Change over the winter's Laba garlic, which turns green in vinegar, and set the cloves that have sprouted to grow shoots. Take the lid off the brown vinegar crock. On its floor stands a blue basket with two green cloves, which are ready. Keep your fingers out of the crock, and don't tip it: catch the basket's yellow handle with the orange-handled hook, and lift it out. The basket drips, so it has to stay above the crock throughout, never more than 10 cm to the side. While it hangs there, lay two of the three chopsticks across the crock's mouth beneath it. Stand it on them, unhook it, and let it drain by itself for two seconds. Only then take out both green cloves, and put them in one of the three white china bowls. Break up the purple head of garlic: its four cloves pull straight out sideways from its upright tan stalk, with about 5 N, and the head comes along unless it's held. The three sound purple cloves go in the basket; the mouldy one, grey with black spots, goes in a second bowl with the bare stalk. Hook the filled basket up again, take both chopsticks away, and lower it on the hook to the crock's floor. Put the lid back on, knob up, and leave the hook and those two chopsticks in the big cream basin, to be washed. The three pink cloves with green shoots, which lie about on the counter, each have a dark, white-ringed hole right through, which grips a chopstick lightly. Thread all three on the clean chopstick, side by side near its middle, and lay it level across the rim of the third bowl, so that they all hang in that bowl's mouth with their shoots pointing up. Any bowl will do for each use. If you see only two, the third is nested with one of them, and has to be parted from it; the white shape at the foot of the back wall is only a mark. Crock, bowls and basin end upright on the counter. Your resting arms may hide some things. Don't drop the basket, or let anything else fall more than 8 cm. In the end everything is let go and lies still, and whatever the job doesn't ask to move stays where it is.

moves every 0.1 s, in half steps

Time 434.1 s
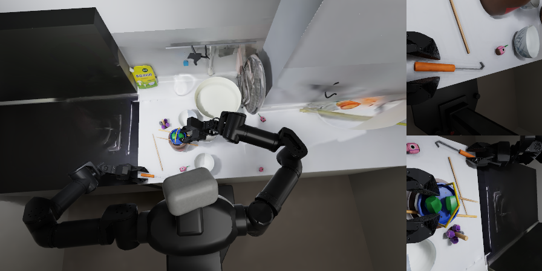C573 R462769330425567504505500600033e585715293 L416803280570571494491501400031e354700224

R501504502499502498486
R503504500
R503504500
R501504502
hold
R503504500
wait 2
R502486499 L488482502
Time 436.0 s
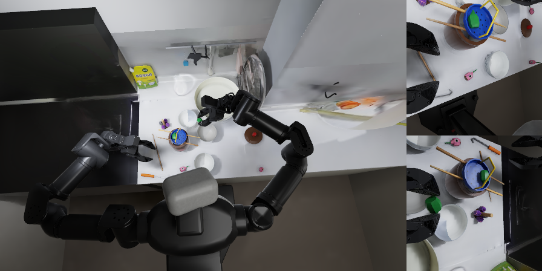C573 R487765350438578496495501600032e586704295 L431768304561578488484498401048e355702235

R536588471504496492490 L580450595506510508500
R520584442499494496490 L585468598506510508500e563576632
R514566447 L585482598506510508500e577564630
R500528472 L577490579504508505500
R498504488 L560494565502506506500
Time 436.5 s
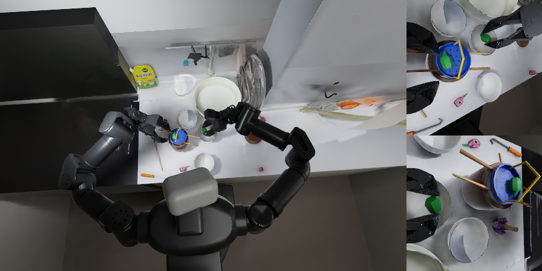C573 R494784342442581495493502600032e591709290 L451761329552584487475500403048e370717266

R493490501 L532496536
R494490502 L512498511
R494490502 L498498501
R494490502
R494492502
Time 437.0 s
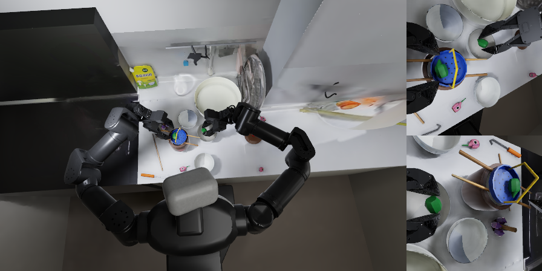C573 R493783342442581495492501600032e591709290 L454761332551585486474500403048e374718271

R497494503
hold
hold
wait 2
R496514501 L506508498500484490500
R491530505 L512518496496468480500
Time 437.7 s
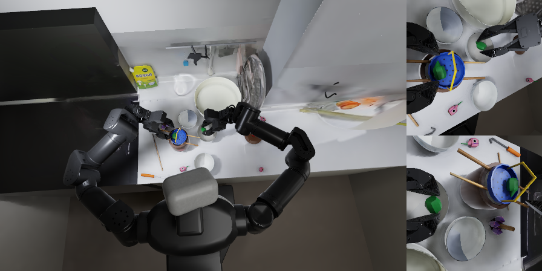C573 R492783343441581496492499600032e591709290 L455762332557582491483501402048e373719269

R494544502 L512530490495468481500
R500552497 L515536490496474485500
R502546496 L514532491498488491500
R502538496 L506530495
R500522497499500498514 L503516500500500500468
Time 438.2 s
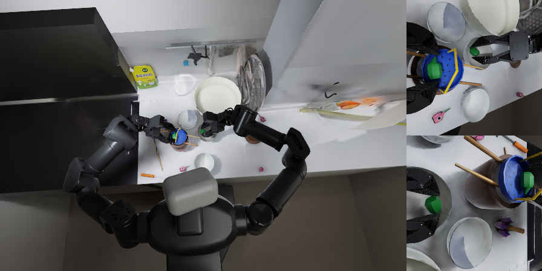C573 R491792343441581496492500600032e589713291 L458769331564576498497500400048e371724262

R503512497499500498509 L500506500500500500468
R502506499500500500506 L499504498500500500475
R502506499 L499504498498500501475
R503508497 L500504500498500501475
R503506497 L500504500
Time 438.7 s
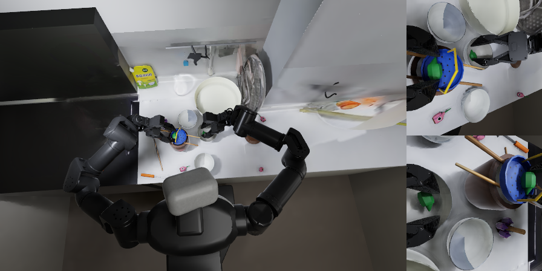C573 R491793343441581495492499600040e589713291 L458769331564577498497500400042e371724262

R502504499
hold
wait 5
R510482500 L500486497
R518462500 L499472498
R532440495500504500500 L490460503
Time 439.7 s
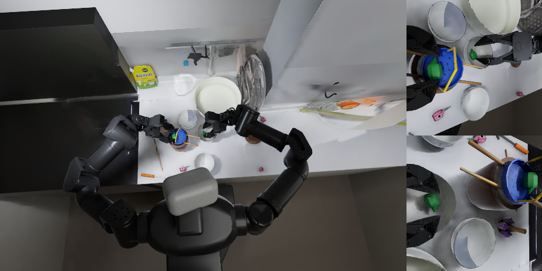C573 R495790342442581495493501600040e592711288 L457767330564577497497499400042e370723262

R540426486503506503500 L478454510
R555438453503518507500 L453444515503494500490
R565456424502530509500 L436434516503490500490
R570470405500532510500 L434408517502482506490
R567470405503530510500 L439388516501474507490
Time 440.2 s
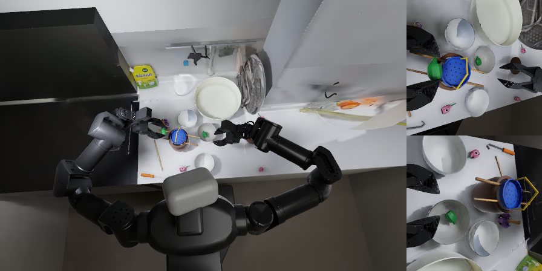C573 R509778330437577509513499599040e609704270 L445755332562579500505497400042e367717260

R568470403502532509500 L507398528503468510490e522472549
R567468405500532510500 L567424538503462513490e564484598
R555474419501526507500 L621462528502474509490
R545484432499522506500 L624494528502478509490
R520492461500510503500 L624528520499482506490
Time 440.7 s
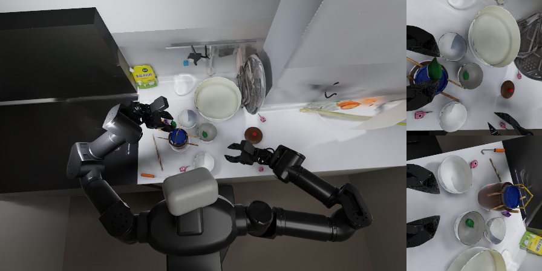C573 R525771309436572527539499592040e619691233 L459743339552584515532497405042e380711279

R506500485 L618542531499474508490e576438572
R497498497 L633568524499474508490e598474573
R496498498 L642588519498474510490e614508570
R497498500 L642606516498476510490e616530560
L639618513496478508490e613542547
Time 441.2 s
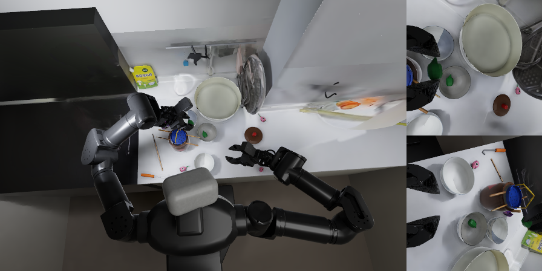C573 R526771308437572528540500592040e619690231 L482758346544586525548501412042e396709290

L627626508495482507490e605548534
L604620501494488505490
L572584503497492503490
L557560503498494501490
L532528502e519498505
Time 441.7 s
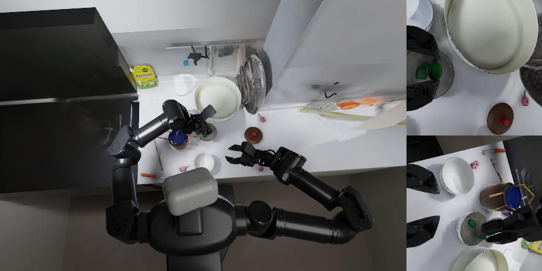C573 R526771308437572528540500592040e619690231 L503782347538589526556500417042e415718295

L513506497e501488504
L499494506
L501492504
L503492503
L503492503
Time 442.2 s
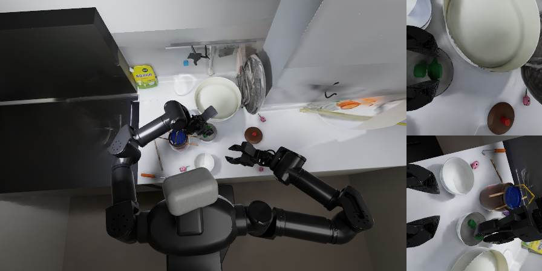C573 R526771308437572528540500592040e619690231 L504783348538589526556500417042e415717295

L504494502
L503496500
L503496500
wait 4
L503514497
L506530495
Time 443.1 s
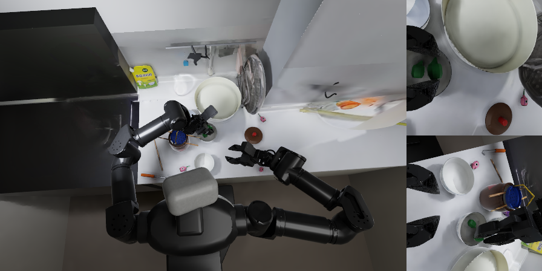C573 R526771308437572528540500592040e619690231 L504783348539588527557501418042e415717295

L504544492
L501550492
L498544494e495506497
L496536495e496502498
L492522499500500503514
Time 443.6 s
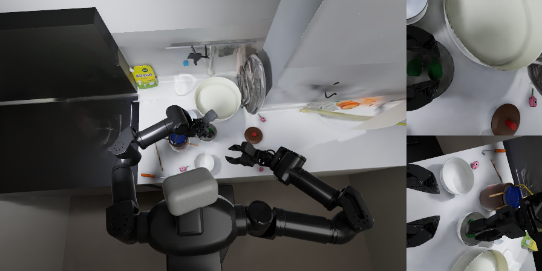C573 R526771308437572528540500592040e619690231 L505792347539588527556500417042e415720294

L494510499500498500509
L497506500500498500506
L497506497
hold
hold
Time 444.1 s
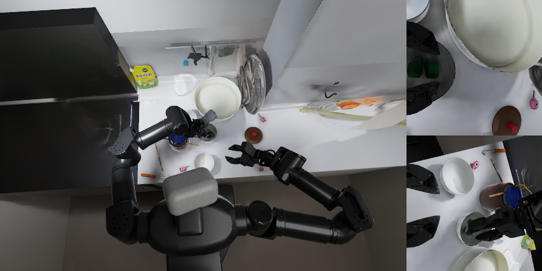C573 R526771308437572528540500592040e619690231 L505793347539588527557500418050e414720294

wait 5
L493478495
L485454491
L474424509503502497484
L463406525505502496484
L449402554507500492488
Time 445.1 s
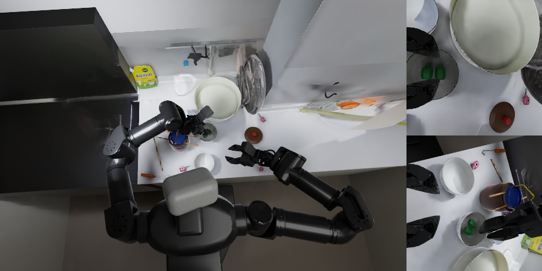C573 R526771308437572528540500592040e619690231 L499779348541587526556499417037e408714294

L441404579507500489495
L417416585510500490500
L404426578511502488500
L385450562511502488500
L374472548510500490500
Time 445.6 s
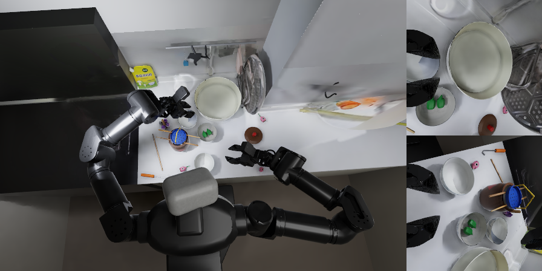C573 R526771308437572528540500592040e619690231 L480761365551580531553499415034e393704290

L365494530507500489500
L363506521508502488500
L366530503508502488500
L371554484507502487500e427544413
L396582458506502488500e438554408
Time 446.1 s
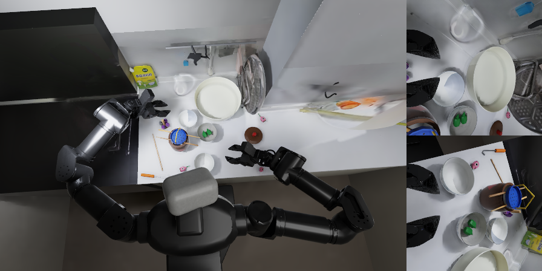C573 R526771308437572528540500592040e619690231 L447764369561571536550501413034e372707272

L419598442506500488500
L446588440502502490500
L456576448501502494500
L479542471
L490518488
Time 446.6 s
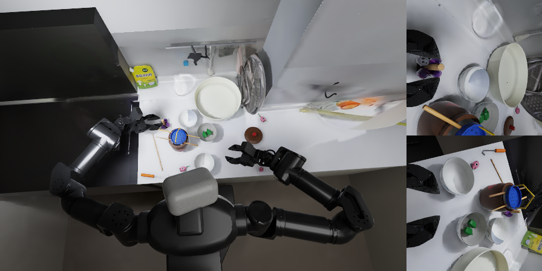C573 R526771308437572528540500592040e619690231 L433783357567565537549500413034e363714256

hold
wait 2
L508512509500490500500
L515526516500480500500
L526538510499486498500
L529542510500492500500
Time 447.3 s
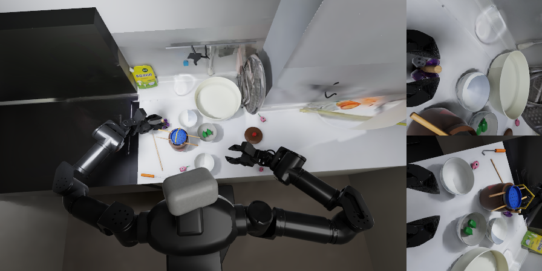C573 R526771308437572528540500592040e619690231 L436788361562564545558501419034e365716257

L516526507500496500466
L507510499499500498466
L498502501500500500476
L499502498500500500487
L499502498500500500487
L500502500500500500487
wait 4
L490480498
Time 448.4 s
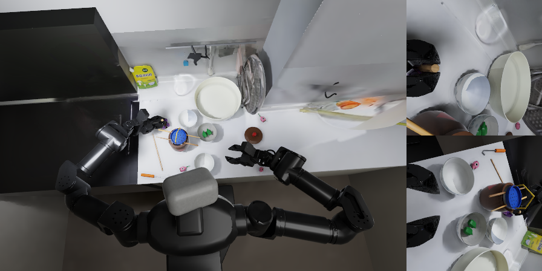C573 R526771308437572528540500592040e619690231 L438790361562564545559500419013e365717257

L481458495
L437454479
L398458467
L387476437501502502490
L407482414500506500490
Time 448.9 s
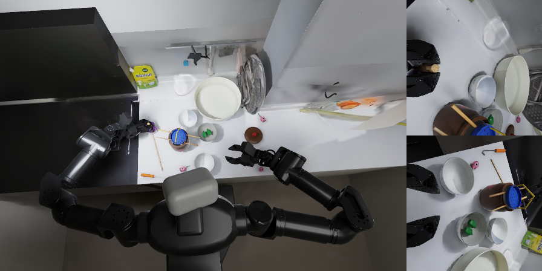C573 R526771308437572528540500592040e619690231 L418782350563564544557500418013e358709244

L446490386500514500490
L475498371498518501490
L510500363497520500490
L527502368500520500490
L560504384500518500490
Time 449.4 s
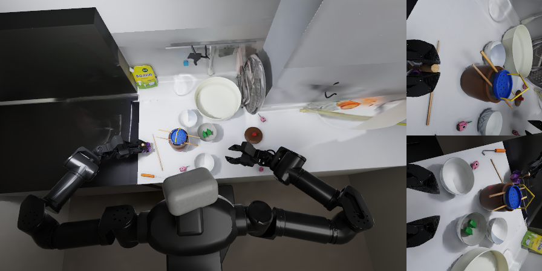C573 R526771308437572528540500592040e619690231 L417781318569564533543501410013e354698224

L586508399497512500490
L617506431499508498490e500486500
L630508454e499508524
R471502496501500502495 L611516472
R441504491501500502495 L584528483
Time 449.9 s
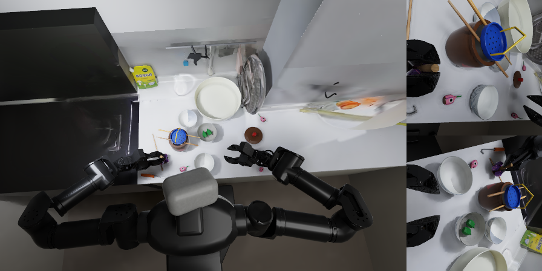C573 R522771308437572529541499591038e619692235 L443786305570565530539501408013e354698225

R405506482 L540532496
R385506482 L519526495
R376508480 L503516500500500500514
R380514482500494500500 L502504499500500500512
R384526481 L499502498500500500510
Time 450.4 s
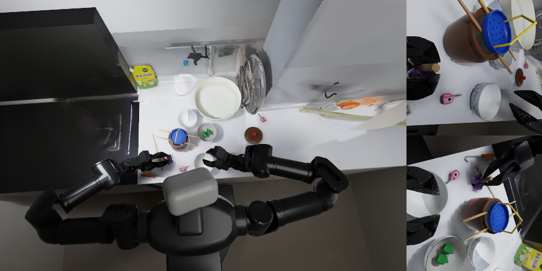C573 R496774304437572528540499592036e614703261 L447790304571564529538500408021e354703228

R388534485
R391548480 L498500504500482500514
R394556480 L497500505500466500513
R396562479 L502500496499452498510
R398564479 L500500497499440498500
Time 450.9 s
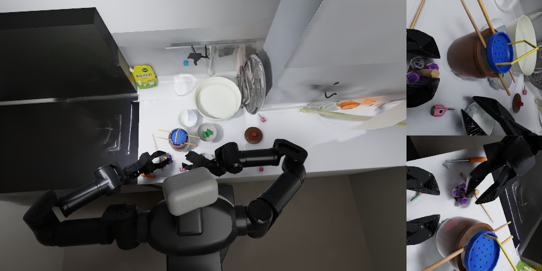C573 R467785300436572528539499592036e591721286 L445790307561564547560502420035e354701226

R416554483 L502500490496440498496
R433544487 L504500492497440497495
R466526496 L508498494499450496500
R490512498 L512502490497462497500
R503506503 L509500495499480498500
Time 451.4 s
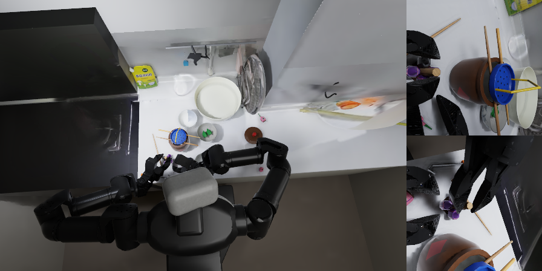C573 R453793298436572527538500592036e576730292 L443790307529564571592501461032e355708228

R503504503 L512498493
R503504503
R504504502
R503504500
hold
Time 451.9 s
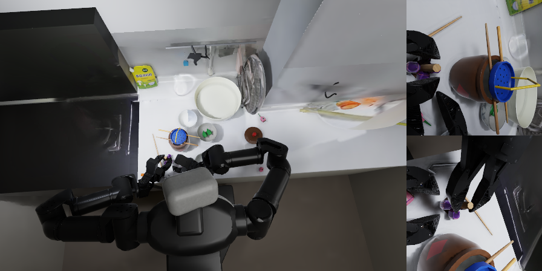C573 R454793298436572527539500592036e576731292 L444790307529564571592500462032e355709228

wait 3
R490508503500506500500 L500500500500506500492
R479516506500512500500 L500500500500512500492
R470522501498512501500 L497500503500514500494
R470526504498510501500 L495500507501512502500
R474528506 L493498508501506502500
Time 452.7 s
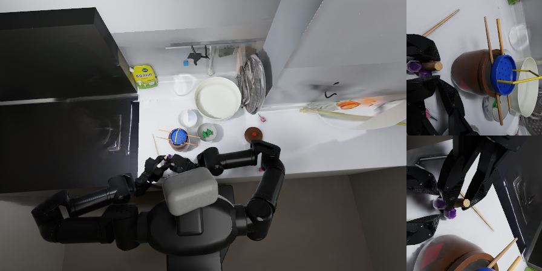C573 R448798300439572533547500588036e570736291 L445791306536564567588499453025e355706227

R475526507 L497498505
R485516504500500500473 L497498505
R493504498500500500473 L498498504
R497500497500498500481 L498498504
R497500497500498500488
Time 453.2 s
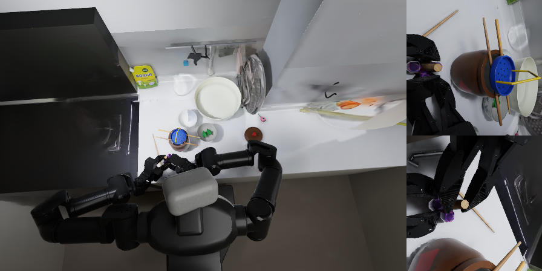C573 R446801301439572533547500588022e568737291 L445790306536564567588499453025e355706227

R500500497500500500488
R500500497499500498488
hold
hold
L500500500500500500475
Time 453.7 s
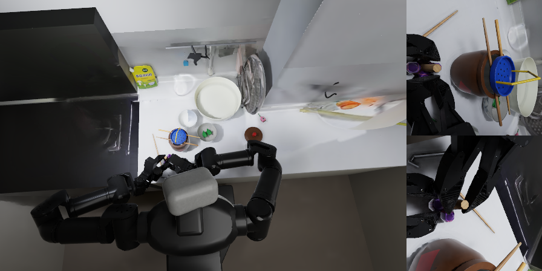C573 R446801301439572533547500588022e568737291 L444790306536564567588499453021e355706227

L500500500500500500475
L500500500500500500484
L500500500500500500487
L500500500500500500487
L500500500500500500487
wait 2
R502500499
R506500498
R506500495
R508500494
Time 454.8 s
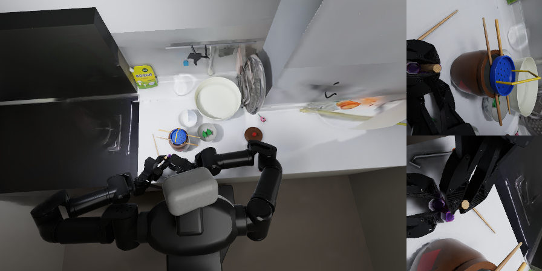C573 R446801301439572533547500588022e568737291 L445790306537564567588499453013e355706227

R508500494
R507500492
R508502494
R507504497 L497502503
R507504492 L496502501
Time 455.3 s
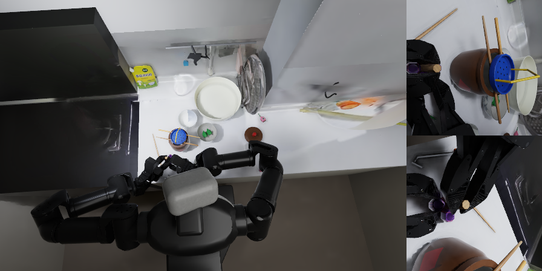C573 R447800300439572533547500588022e569737291 L445790306537564567588499452013e355706227

R506504488 L496502501
R510502490 L496502501
R511500491 L496502501
R514500491
R517500489
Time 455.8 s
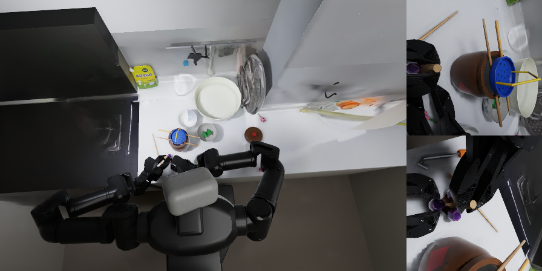C573 R450801299439572533547500588022e571737290 L444790307536564568588500453013e355706227

R518500488 L504500499
R518500488
R509500492
R502500496
hold
